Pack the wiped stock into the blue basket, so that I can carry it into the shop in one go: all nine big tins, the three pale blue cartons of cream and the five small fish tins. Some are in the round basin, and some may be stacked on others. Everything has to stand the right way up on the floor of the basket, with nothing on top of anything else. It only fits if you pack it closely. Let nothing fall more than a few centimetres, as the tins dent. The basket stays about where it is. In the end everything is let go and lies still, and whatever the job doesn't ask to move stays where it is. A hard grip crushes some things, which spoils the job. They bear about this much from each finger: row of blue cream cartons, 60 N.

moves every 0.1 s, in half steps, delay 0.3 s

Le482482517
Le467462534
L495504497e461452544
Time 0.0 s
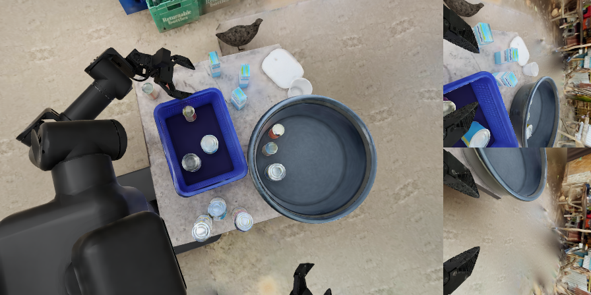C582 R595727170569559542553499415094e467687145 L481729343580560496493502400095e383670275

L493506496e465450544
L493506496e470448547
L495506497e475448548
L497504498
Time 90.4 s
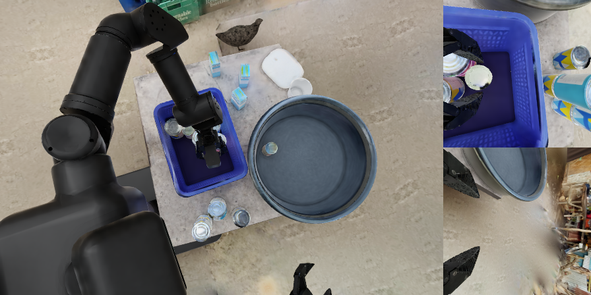C582 R595727170569559542553499415094e467687145 L493760273507594466403500478063e452635338

L507440481
L509440456501502498500
L512450439499506497530
L514462433499506497530
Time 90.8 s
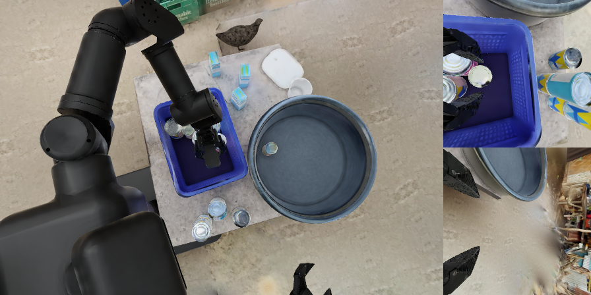C582 R595727170569559542553499415094e467687145 L493752272507594466403499478063e450632340

L511472434500504500524
L509472430500504500510
L509476430
L510478428498504499500
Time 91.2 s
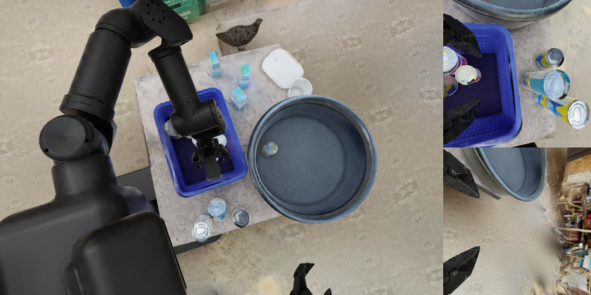C582 R595727170569559542553499415094e467687145 L494744261506594466402499479088e456631338

L509480430498506499500
L509480430
L507482429500504500500
L509482430
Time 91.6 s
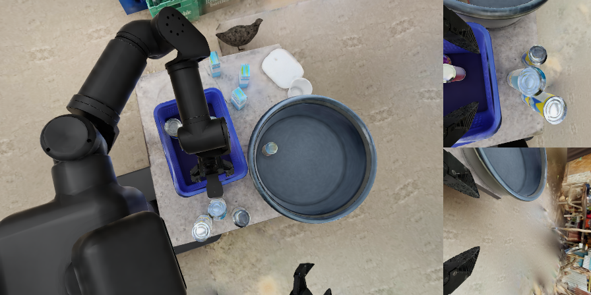C582 R595727170569559542553499415094e467687145 L496739247506594466402499481094e468635332

L508488458
L507492462498504499500
L505494463
L504492456
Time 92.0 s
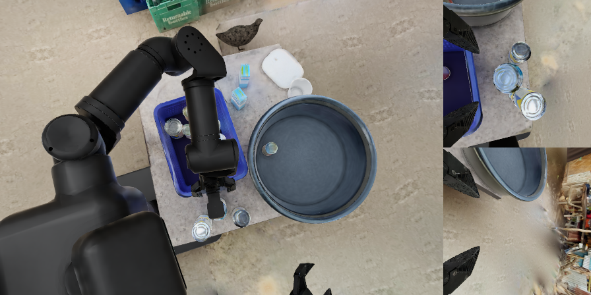C582 R595727170569559542553499415094e467687145 L497736234505594466401499484094e478639324

L503496476
L503498481
L503500481
L502500478
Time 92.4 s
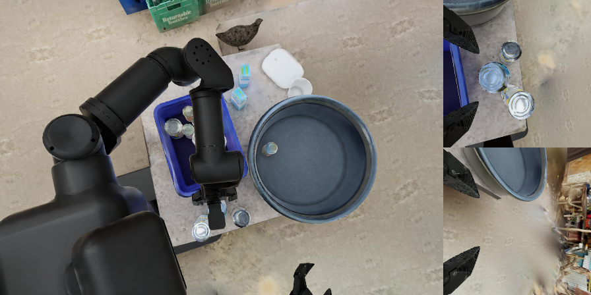C582 R595727170569559542553499415094e467687145 L498735227505594465401500485094e482642319

L502502485500502500500
L502502489
L502500489
L500500488
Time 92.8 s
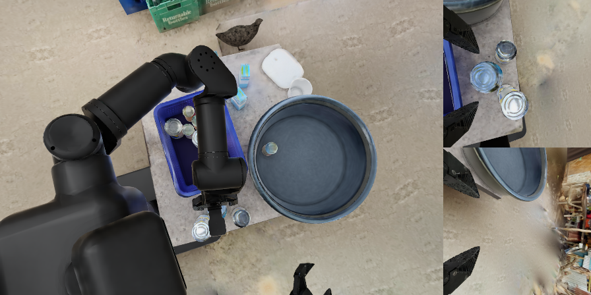C582 R595727170569559542553499415094e467687145 L498735223505594465401500485094e485644316

L502500489
L501500491
L500500496
hold
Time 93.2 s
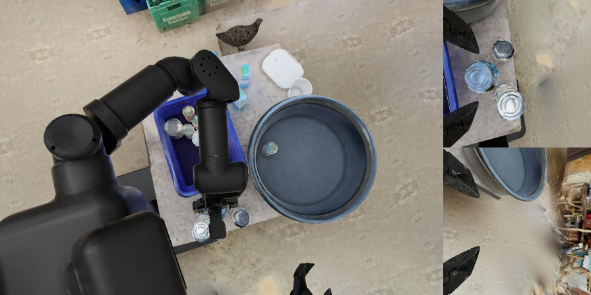C582 R595727170569559542553499415094e467687145 L499735221505594465401500486094e486645314

hold
hold
L502510501
L502520501
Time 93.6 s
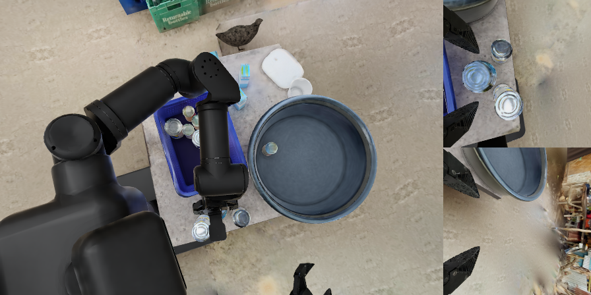C582 R595727170569559542553499415094e467687145 L499735220505594465401500486094e487645313

L498520499
L497516498
L498514499
L497514501
L497512501
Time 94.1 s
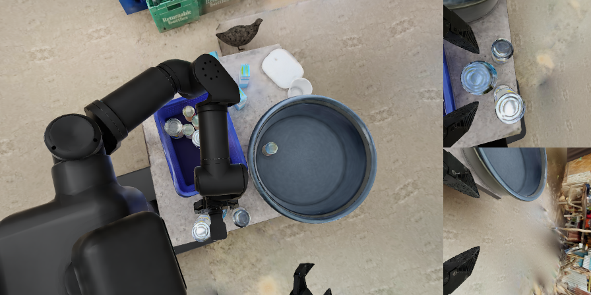C582 R595727170569559542553499415094e467687145 L499738220505594466401500486094e486646312

L498508499
L498508499
L499510497
L498506499500502500460
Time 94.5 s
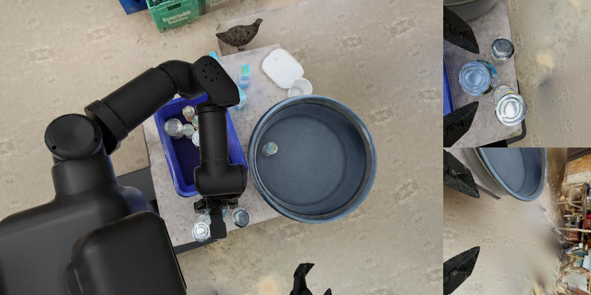C582 R595727170569559542553499415094e467687145 L499740220505594466401500486094e486647312

L498500499500502500460
L498498499500500500460
L500498500500500500460
L501498498500500500460
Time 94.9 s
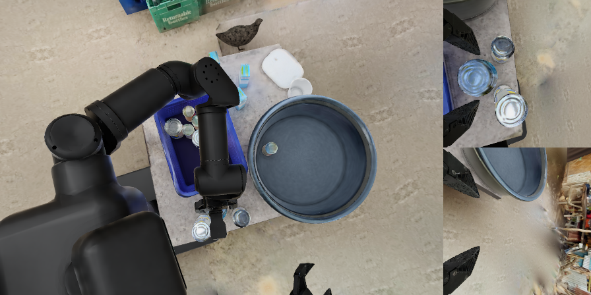C582 R595727170569559542553499415094e467687145 L499742220505594466401500486090e486647312

L501498498500500500460
L501498498500500500460
hold
hold
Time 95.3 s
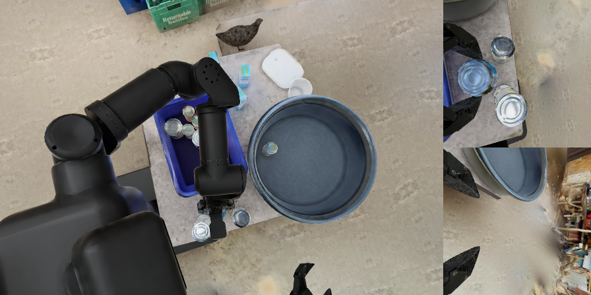C582 R595727170569559542553499415094e467687145 L499742220504594466401500486072e486647312

hold
L498476503498504499490
L496454507496508500490
L487434527491512499490
L480424547488516497490
L473442558488514497490
L471460557488512497490
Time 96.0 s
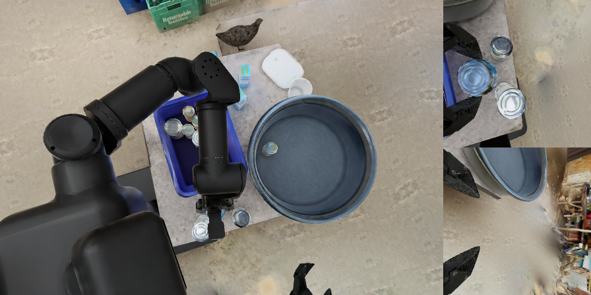C582 R595727170569559542553499415094e467687145 L497736221502593463400499491072e485643315

L464476560490510501490
L462482561492510502490
L462488564493510500490
L462490564493510500490
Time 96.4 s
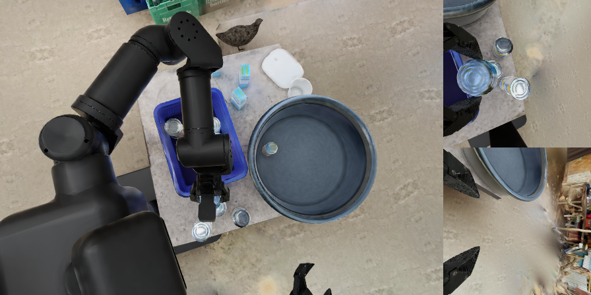C582 R595727170569559542553499415094e467687145 L492725231499589455400500501072e473631330

L460494563496510502490
L460498563499508502490
L462500561500508500490
L460502560502510501490
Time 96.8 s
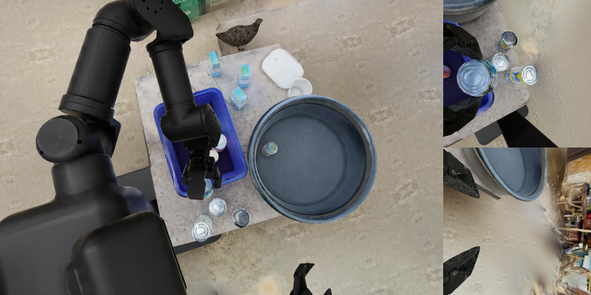C582 R595727170569559542553499415094e467687145 L485723243495587451401500510072e455624340

L461504558503510499490
L464506560506508499490
L463508559507508500490
L464510557507510500490
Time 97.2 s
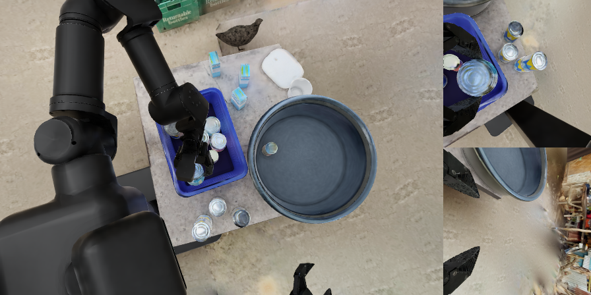C582 R595727170569559542553499415094e467687145 L478723254491587452402500518072e439621343

L464512557508510498490
L464514557509508496490
L475508532
L477510526503502502490
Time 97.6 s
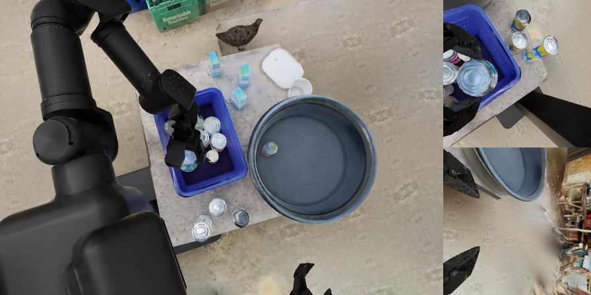C582 R595727170569559542553499415094e467687145 L470725268488590459404500527072e420622342

L478510531506508499490
L475512536506506499490
L483508520
L486508515502502501490
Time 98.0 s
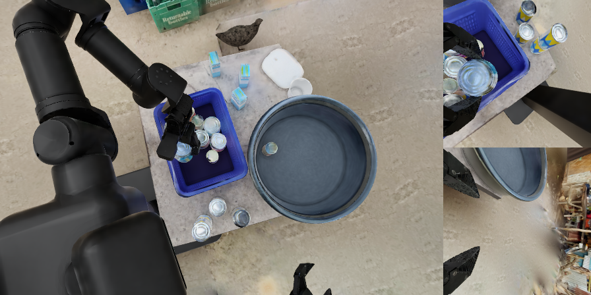C582 R595727170569559542553499415094e467687145 L466726275488592463405500531072e410623339

L486510515
L486510515502502501490
L487508513
L489506510500502500490
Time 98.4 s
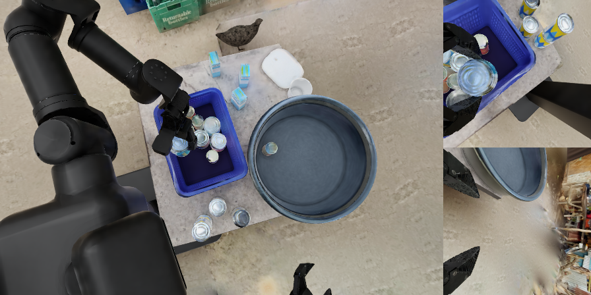C582 R595727170569559542553499415094e467687145 L462728281488593466406500535072e404623337

L489506510
L490506508502502501490
L490506508
L490504508
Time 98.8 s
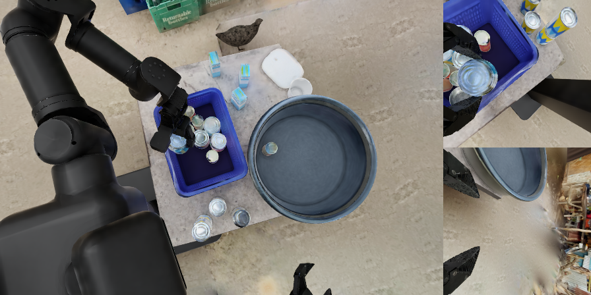C582 R595727170569559542553499415094e467687145 L461730283487594467407500536072e403623336

L492504505
L494502501
L496500500
L497500498
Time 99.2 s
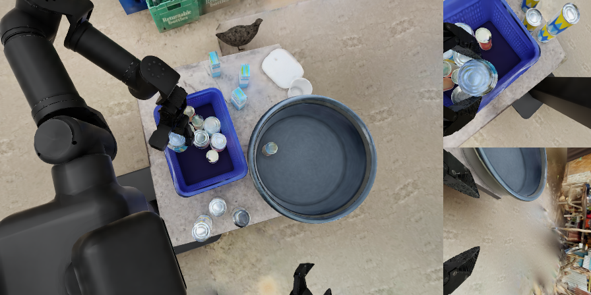C582 R595727170569559542553499415094e467687145 L460731285487594468407500537072e402623336

L497500498
L496500500
L497500498
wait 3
L500528500
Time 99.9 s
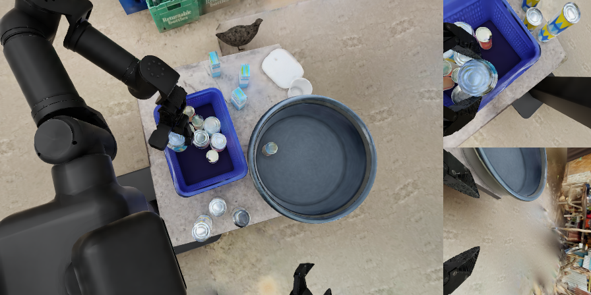C582 R595727170569559542553499415094e467687145 L459731285487594468407500537072e403623336

L502556501
L497570505
L493572503
L492570502
L491564504
L492544505
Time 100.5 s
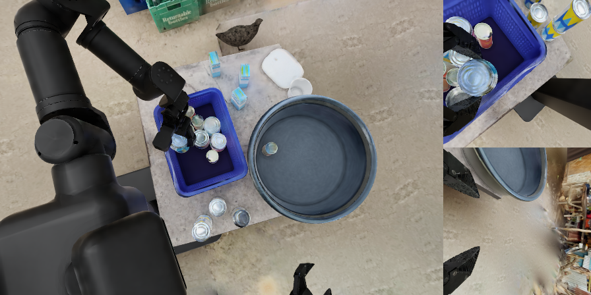C582 R595727170569559542553499415094e467687145 L460741285488594468407501537072e412623340

L493536503
L497534501
L496532502
L496522502
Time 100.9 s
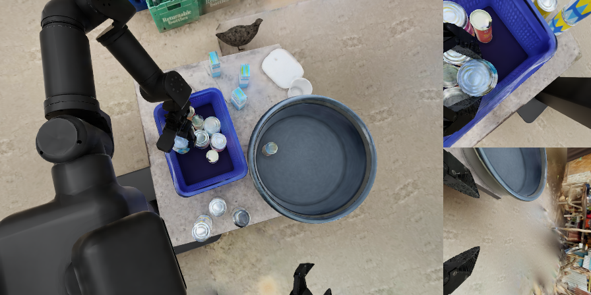C582 R595727170569559542553499415094e467687145 L460752285487594468407500537072e425625342

L497518501
L500518500
L499516502
L499514502
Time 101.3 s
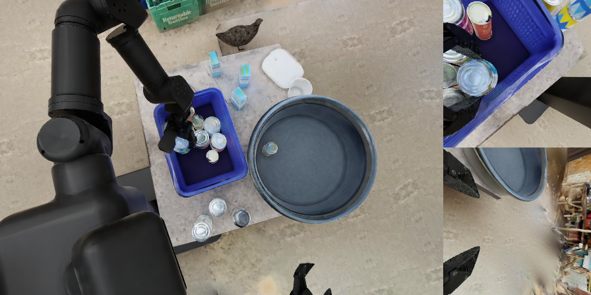C582 R595727170569559542553499415094e467687145 L459757285487594468407500537072e431626343

L502510501
L502510501
L503512502
L502508501501502498515
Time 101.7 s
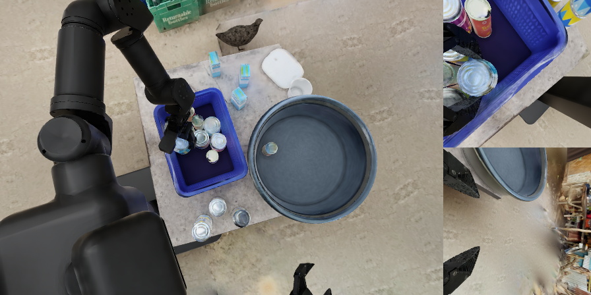C582 R595727170569559542553499415094e467687145 L459760285487594468407499537072e434628342

L503506499501502498515
L503502499500502500513
L502502501500500500507
L502502504
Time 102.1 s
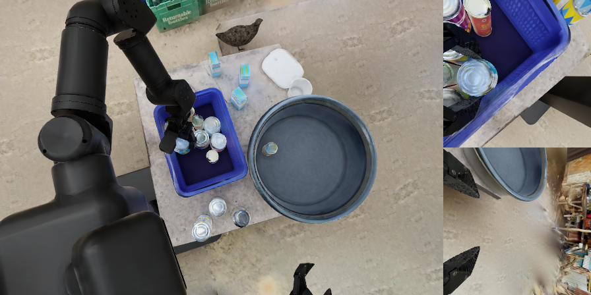C582 R595727170569559542553499415094e467687145 L459762285487594468407500537075e436628342

L502502504
hold
hold
hold
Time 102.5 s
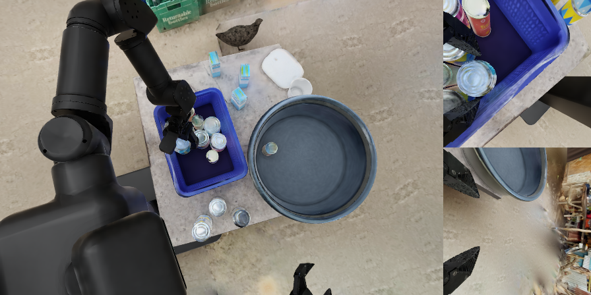C582 R595727170569559542553499415094e467687145 L459762285487594468407500538086e436628342

L500490500
L500480500
L503460499
L503448499
L512446477498492499500
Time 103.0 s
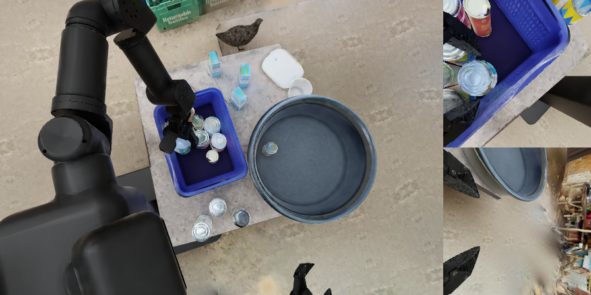C582 R595727170569559542553499415094e467687145 L459761285487594468407500538086e435628342

L519450455496484500500
L521462440492482502508
L521472437492482502508
L520478435490484501506
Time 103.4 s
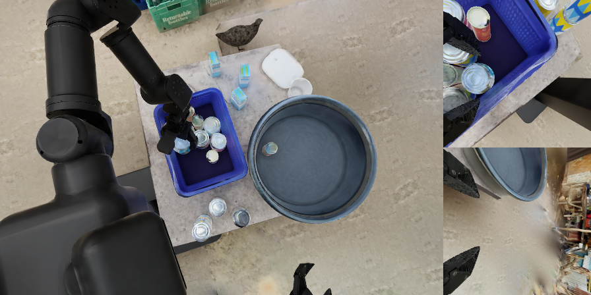C582 R595727170569559542553499415094e467687145 L460752283487594467406499534086e427625343

L515478431489484502500
L516482434489482502500
L517482432490482501500
L516484434492484502500
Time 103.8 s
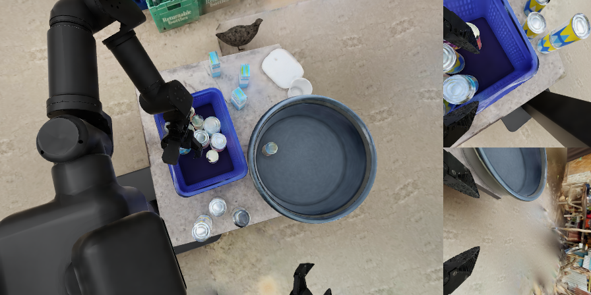C582 R595727170569559542553499415094e467687145 L464746270491591459402500521093e430626343

L515484431492484502500
L515484431493484500500
L513484430494484501500
L514484429497484501500
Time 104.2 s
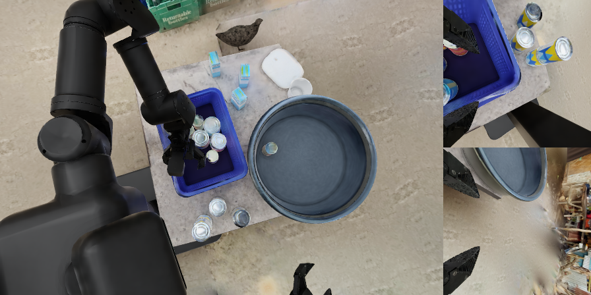C582 R595727170569559542553499415094e467687145 L468743257497588453400500507094e437628342

L516486430498486499500
L514486429500486500500
L516486430502484501500
L515484427504484500500
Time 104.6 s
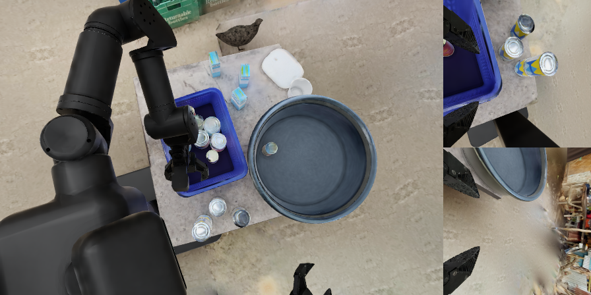C582 R595727170569559542553499415094e467687145 L472740244503587450400500493094e448633340

L517486428506484502500
L518484424506486502500
L521488426506484502500
L521488426506484502500
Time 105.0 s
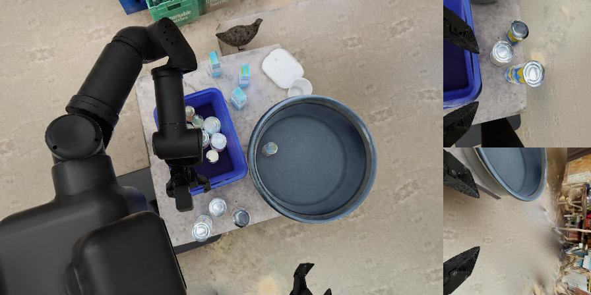C582 R595727170569559542553499415094e467687145 L476738231509589455402500480094e461644332

L520490427508484503500
L513494454503490502500
L510496459503492502500
L511498464506490502500
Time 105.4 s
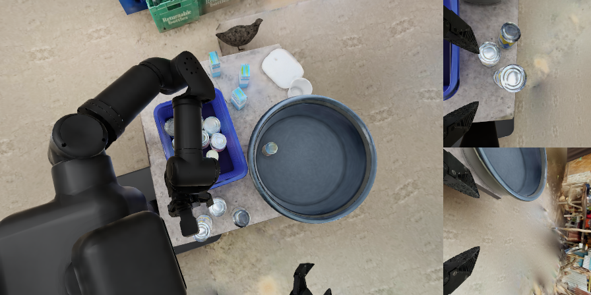C582 R595727170569559542553499415094e467687145 L479736219513591461405500470094e471656319

L510496454503490502500
L506500475503494502500
L504502479502496501500
L506502480502494501500
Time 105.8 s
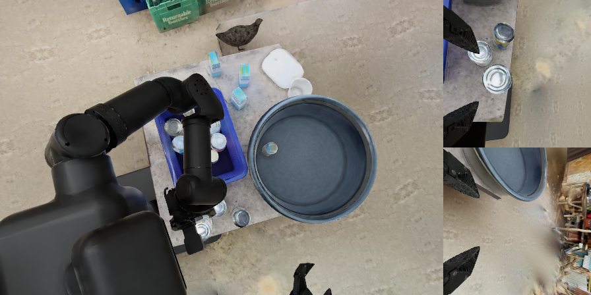C582 R595727170569559542553499415094e467687145 L482734209515593466408500461094e477664306

L502502478501494503500
L502502482
L501502487502498501500
L501500487502496501500
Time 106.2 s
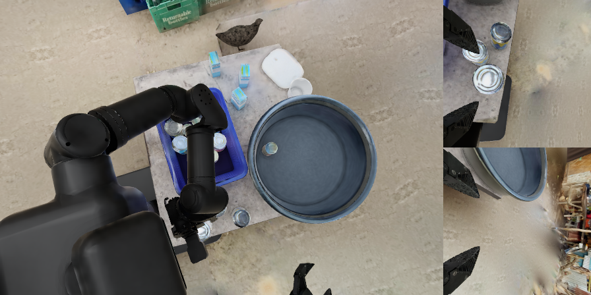C582 R595727170569559542553499415094e467687145 L483734205515593468410500457094e479665301

L500500486
L500502488500498500500
L499502490
L499502494
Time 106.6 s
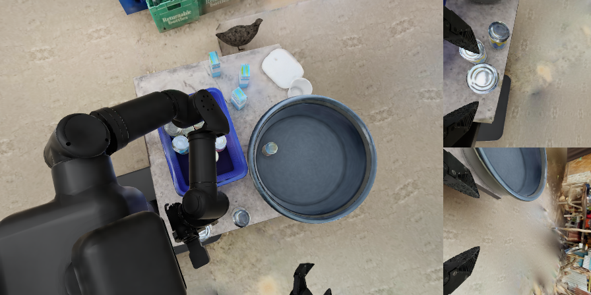C582 R595727170569559542553499415094e467687145 L484734202516594469411500455094e481666297

hold
hold
hold
hold
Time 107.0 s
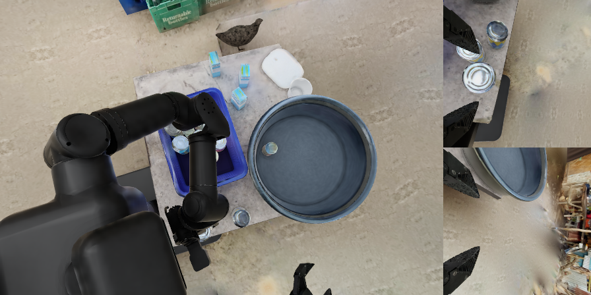C582 R595727170569559542553499415094e467687145 L485735200516594469411500454094e481667296

L498512499
L498520499502498501500
L497518501
L497516501
L498516499
L497514501
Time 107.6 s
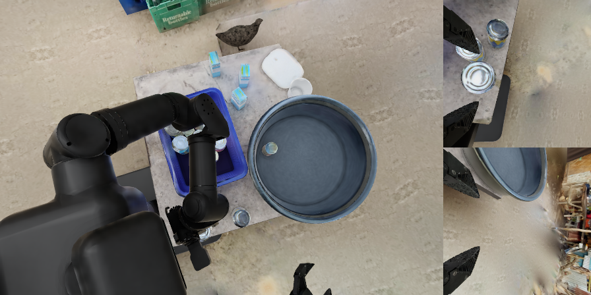C582 R595727170569559542553499415094e467687145 L485737200516594470411500453094e480668295

L499512502
L499508502
L499510502
L501512503
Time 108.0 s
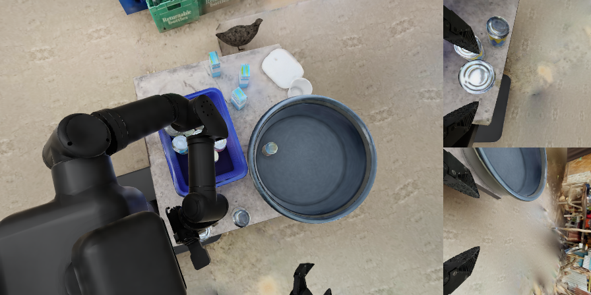C582 R595727170569559542553499415094e467687145 L484740200516594470411500453094e480668295

L500508504500500500460
L500502504500500500460
L499500502500500500460
L499500502500500500460
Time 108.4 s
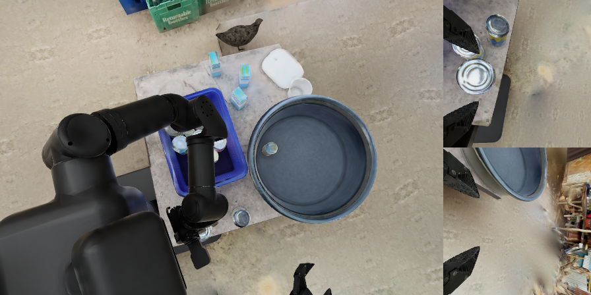C582 R595727170569559542553499415094e467687145 L484741200516594470411500454092e479669295

L499500502500500500460
L499500502500500500460
L499478509500498500460
L498456515
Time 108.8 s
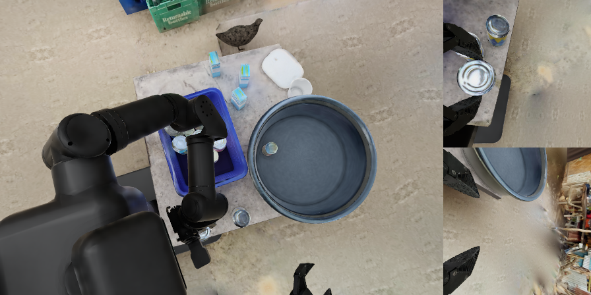C582 R595727170569559542553499415094e467687145 L484741200516594470411500454072e479669295

L502446534
L506448554499498497490
L502460568499496497490
L500468564
